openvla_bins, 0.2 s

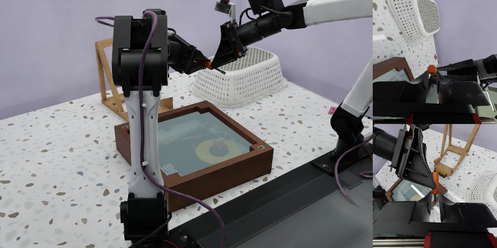R 80 -171 1156, -88 32 34, 25 -29 93, 19. L 43 -171 1158, 57 -6 82, 43 -82 -36, 20. Camera 654, 0 -86 -51

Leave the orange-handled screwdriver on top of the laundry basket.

128 128 129 128 128 128 0 125 128 129 128 128 128 0
